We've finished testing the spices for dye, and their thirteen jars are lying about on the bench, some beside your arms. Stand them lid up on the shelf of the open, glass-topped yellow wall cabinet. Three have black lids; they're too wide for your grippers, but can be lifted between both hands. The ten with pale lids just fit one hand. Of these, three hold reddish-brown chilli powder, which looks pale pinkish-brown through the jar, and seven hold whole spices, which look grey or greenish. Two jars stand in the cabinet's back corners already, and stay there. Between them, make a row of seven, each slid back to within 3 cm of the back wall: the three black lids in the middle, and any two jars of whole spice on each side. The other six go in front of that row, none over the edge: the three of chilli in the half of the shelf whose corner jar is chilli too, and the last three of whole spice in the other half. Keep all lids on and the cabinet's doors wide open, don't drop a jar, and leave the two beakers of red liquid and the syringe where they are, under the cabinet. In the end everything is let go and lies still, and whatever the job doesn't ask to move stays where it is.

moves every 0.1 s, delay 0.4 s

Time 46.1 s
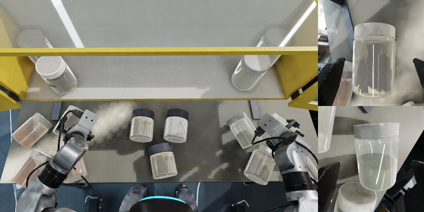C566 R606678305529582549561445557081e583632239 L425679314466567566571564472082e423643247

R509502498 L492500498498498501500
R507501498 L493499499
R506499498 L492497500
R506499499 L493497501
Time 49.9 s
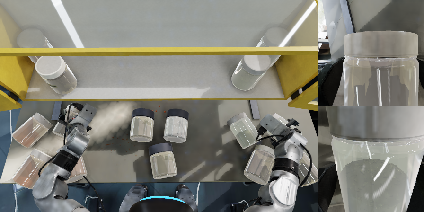C566 R617693311534582547557443559081e576643252 L416691325457562565565572475082e429647255

R499490500500500500472 L511486487
R498480500500500500472 L511487484
R491473500500498504472 L513485483
R489468498502498506490 L513483481
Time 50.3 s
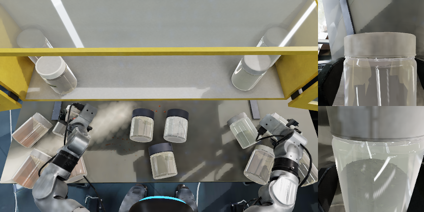C566 R617693311534582547556443559079e576643252 L418690325457562566565572474082e428647255

R487473497502498507490 L511487486500500499500
R486479498503497507490 L507492491
R489488496502498507490 L503496495500500500500
R493489496502499505490 L501498496
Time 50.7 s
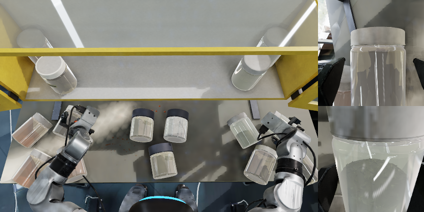C566 R616687311532583546556444561079e578640250 L422685320457562566565572474082e427646253

R494488498502499504490 L501499496500500500500
R495489499502499504490 L501500496e497494497
R496490498502499504490 L502500497500501500500e497494497
R497490497502499504490 L502501497
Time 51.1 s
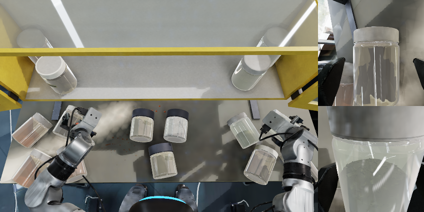C566 R612681309525584548558447562079e580636246 L424681318458562567565572474082e426645252

R497490498502499503490 L502502498
R498492500 L500501498
R500494501 L499501498
R502495501 L499501498
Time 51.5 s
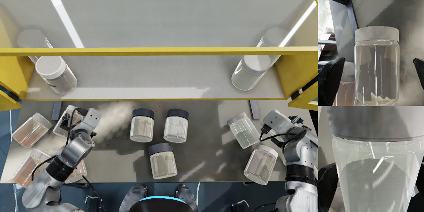C566 R609679308520585549560449562079e581635244 L425680317459561567564572474082e426644252

R502495501 L499501498
R502495501 L499501498
R502496501 L499501498
R501497500
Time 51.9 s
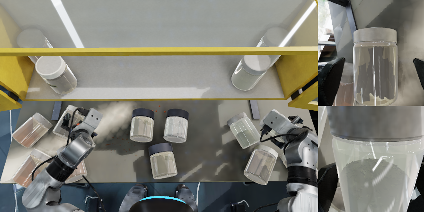C566 R608678308518585549560451563079e581634243 L426680317459561568564572474082e426644251

R502499499
hold
hold
hold
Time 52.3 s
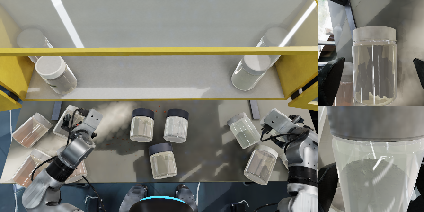C566 R608677309518584551560450562079e581634243 L426681317459562567564572474082e425644251

R489490495501498506490
R479479490503495511490
R478479492503495511490
R470480496504493514490
R469475497505493516490
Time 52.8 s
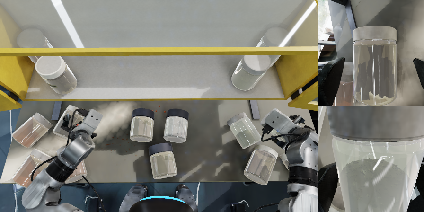C566 R609676308518584551560450562079e582633242 L425681317459562567564572474082e425644251

R474475495505494514490
R471473499506494514490
R467473500507494515490
R471474501507495514490 Le499493500
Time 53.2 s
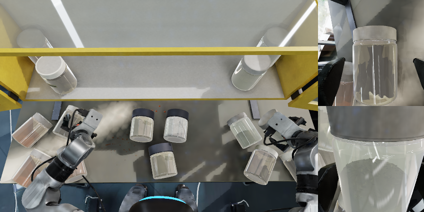C566 R602669305504584554564456563079e583629237 L425681317459562567564572474082e425644251

R470474502507495514490 Le499493500
R468472505508495515490
R471473504507496514490 L501502501
R470474506508496515490
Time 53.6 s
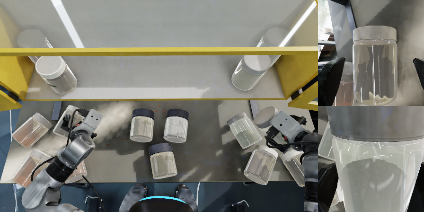C566 R593660304488579560566462564079e583624233 L425681316459561567564572474082e425644251

R468473507508496515490
R471474508508497513490
R470474509509498514490
R469473511510498515490
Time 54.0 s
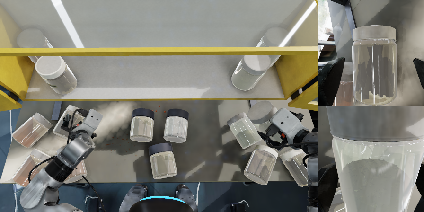C566 R583651305472570565569468565079e582621231 L425681316459562567564572474082e425642251

R471476510509497514490
R471477512509498514490
R468477513510497516490
R472480511508498514490
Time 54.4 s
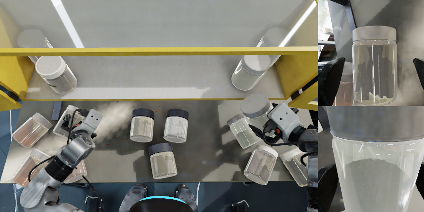C566 R574644308461560570571471564079e582621231 L425681317459562567564572474082e425642251

R472480513509498515490
R469479516511499517490
R475484513508498514490
R475483515509499514490 L495504501500498499500e499496499
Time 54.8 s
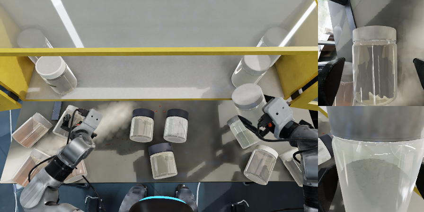C566 R564637312452545575574476563079e582622232 L425681317459562567564572474082e425642251

R474483519510501516490 L489507503500497499500e500497500
R470486526512502520490 L486512504500496498500
R471487529512503521490 L486513504499497499500
R475493530511503519490 L487513506
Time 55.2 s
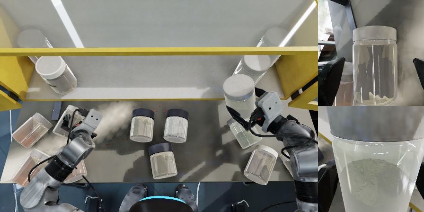C566 R555632318445528579577482561079e582628237 L425681317459561567565572474082e425642251

R482498528509504515490 L489514505
R488502523507504510490 L492511505
R489502517505503507490 L494509505
R492500513505502505490 L495509504
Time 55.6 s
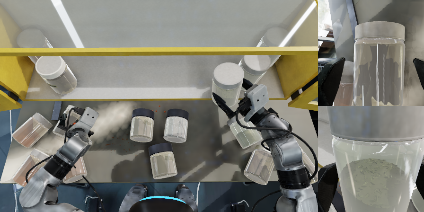C566 R546630327443508582582493557079e581635244 L421684318457562566567571477082e425642252

R491502510504500504490 L496509503
R492499508504500502490 L496506503
R492499505503499501490 L497506502
R492498503503499501490 L497506502
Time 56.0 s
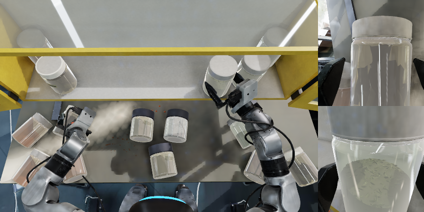C566 R543633336448496585586500552079e577643251 L418687320457562565567571477082e426643252

R491500503503498501490 L497505503
R490500503503498501490 L497506502
R490501503 L497506502
R491499501 L499504502
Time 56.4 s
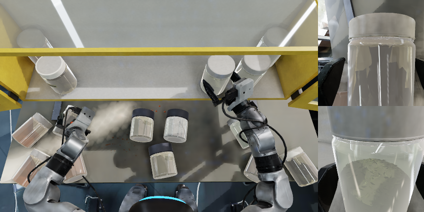C566 R543635338450495586586501551079e575645253 L416689321457562565567571477082e426643252

R492499500 L500503501
R492498499 L501502500
R492498499 L501502500
R492498499 L502502500
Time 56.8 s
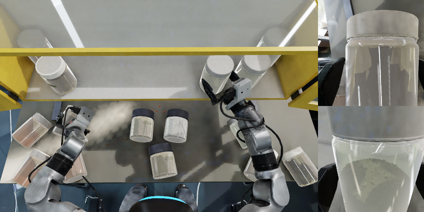C566 R543637339450493587587500550079e574646254 L415690322457562565567571477082e426644253

R492498499 L501502500
R493499499
R495499499
R496499499
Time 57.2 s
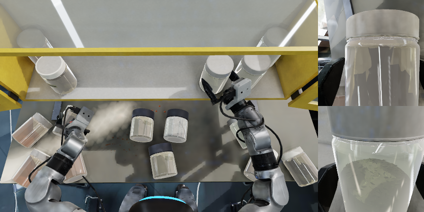C566 R542637340450493586587500550079e574646254 L415690322457562565567571477082e426644253

R498499499
R499499500
R500499500
hold
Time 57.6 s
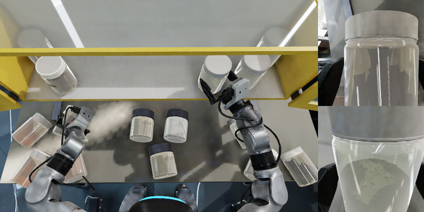C566 R541637340449493586586500551079e573647254 L415690322457562565567571476082e426644253

hold
hold
L500500500500500500469
L500500500500500500469
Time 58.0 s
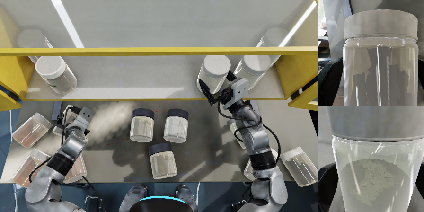C566 R540637339448492585586500552079e573647254 L415691322457562565567571476082e426644253

L500500500500500500472
L500500500500500500472
L500500500500500500473
L502489497
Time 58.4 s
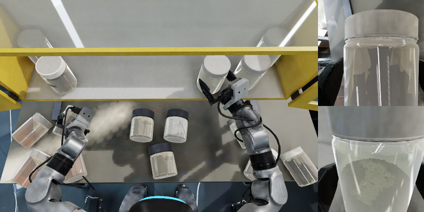C566 R540637339448492585586500552079e573647254 L415691322457562565567571476079e426644253

L503478494501500500490
L514473495508503498490
L523470501516505497490
L531474505521507495490
L534476508523507494490
L523479508518505496490
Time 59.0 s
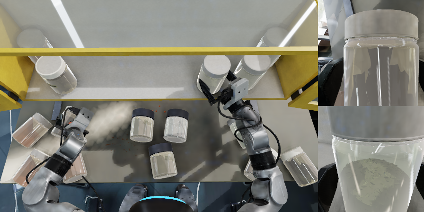C566 R540637339448492585586500552079e573647254 L415688320457563565566571476079e425643251

L520482505516503496490
L519483502516503496490
L520485500516503495490
L519486500514503495490
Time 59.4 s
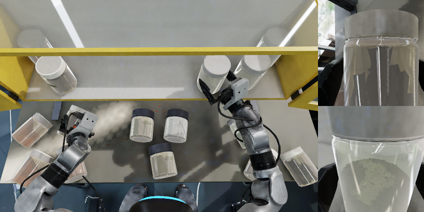C566 R540637339449492585586500552079e573647254 L424682319465551578569571485079e423642246

L514485500512502497490
L512488499510502498490
L510489499509501498490
L509490499508501498490
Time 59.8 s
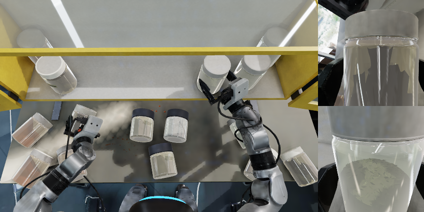C566 R540637339449492585586500552079e573647254 L430680319470541586573568493079e422644243

L509490499508501497490
L509490499508502498490
L507491500506501498490
L505492501504501499490
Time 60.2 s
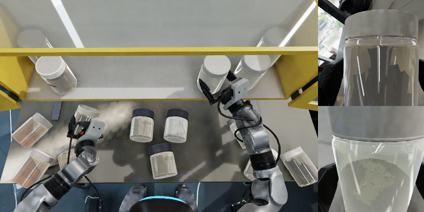C566 R540637339449492585586500552079e573647254 L433678318472534590575566498079e422645241

L503494501
L502495501
L502495501
L501496501
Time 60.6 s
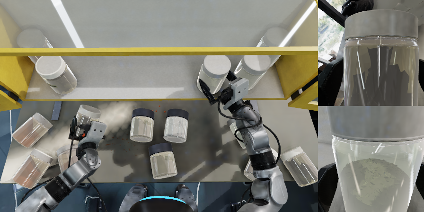C566 R540637339449492585586500552079e573647254 L435676317474530592576565501079e422645240

L501497500
L500498500
hold
hold
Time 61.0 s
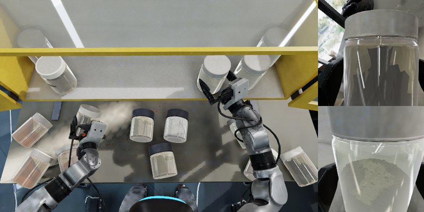C566 R541637339449492585586500552079e573647254 L436676317474529592577564501079e422645240

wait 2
L510492491507501497490
L520486481514501494490
L520485483514502494490
L521477485517502493490
L522471483519503492490
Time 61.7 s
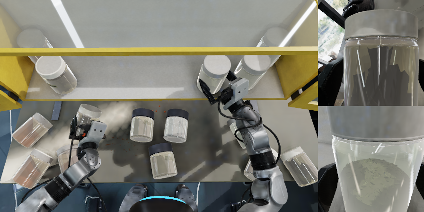C566 R541637339449492585586500552079e573647254 L436675317474528593577564502079e422646240

L524462482522504490490
L524456485523505489490
L520450491522505489490
L517448494522505490490
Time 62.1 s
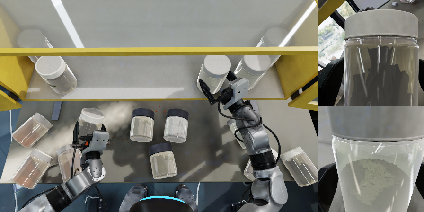C566 R541637339449492585586500552079e573647254 L442668309477512597582556513079e421646235

L513446502521506490490
L511444508521506490490
L507445518520507489490
L505449526518507489490
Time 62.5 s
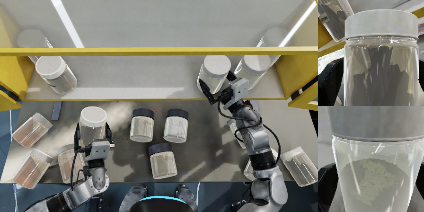C566 R541637339449492585586500552079e573647254 L448654306481491598588542521079e421646234

L500465534514506490490
L498478537510506491490
L496489540507505492490
L498494528504503495490
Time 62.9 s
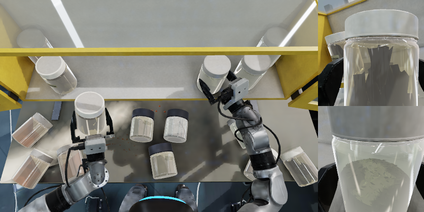C566 R541637339449492585586500552079e573647254 L452633309486466593594524523079e422647238

L498503528503503496490
L499509529502503497490
L500510531502504496490
L501510525501503498490
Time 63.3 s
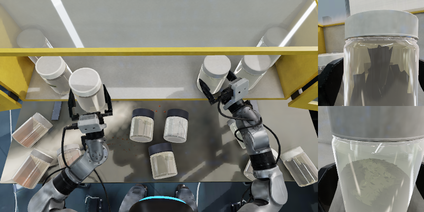C566 R541637339449492585586500552079e573647254 L452623321487455588598508519079e426653247

L501511519
L503509515
L503506512501502499490e511508508
L505505509e510507506
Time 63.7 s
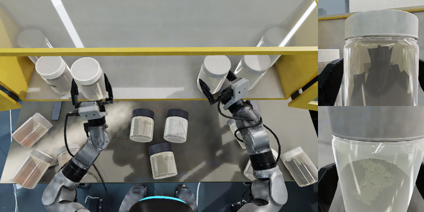C566 R541637339449492585586500552079e573647254 L451625331486453587599503517079e431657253

L503504507
L502502505
L504503505
L505503505
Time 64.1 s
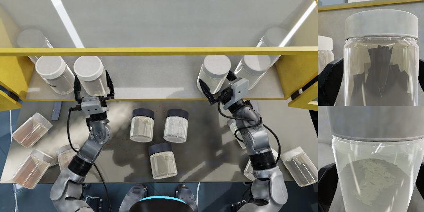C566 R541637339449492585586500552079e573647254 L451630336487454588599502516079e435659255

L505503505
L506502504
L506502503
L507502503
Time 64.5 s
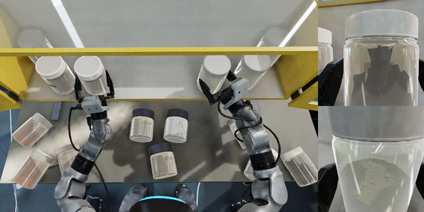C566 R541637339449492585586500552079e573647254 L450631337486453587599501517079e437661256

L507502503
L507502503
L506502502
L504502502
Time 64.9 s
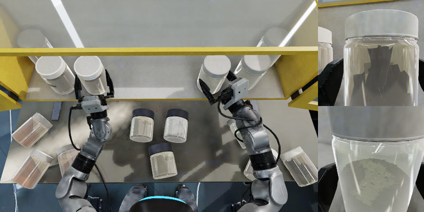C566 R541637339449492585586500552079e573647254 L450631338486452587599501517079e437661256

L502502501
L501502501
hold
hold
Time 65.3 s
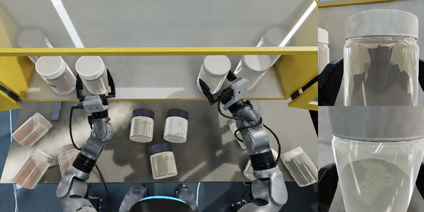C566 R541637339449492585586500552079e573647254 L451631338487452587599501515079e438661256

R500500500500500500514 L500501500500500500514
L500501500500500500505
hold
R499502500 L499498499
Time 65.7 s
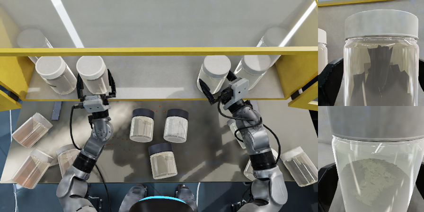C566 R541637339449492585586500552079e573647254 L452631338488452587599501515079e438661257

R499503500 L498498499
R499503500 L498498499
R504502493 L500498490
R509502485 L502498482
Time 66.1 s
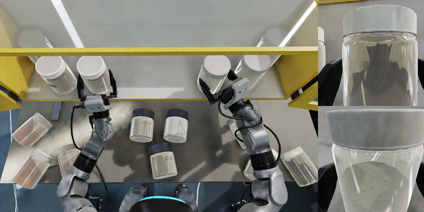C566 R541636339449491585586500551081e573647254 L452632339488453587599502514082e438661257

R513500480 L505496476
R510497481 L506495477
R509496484 L504495480
R505496490 L503496488
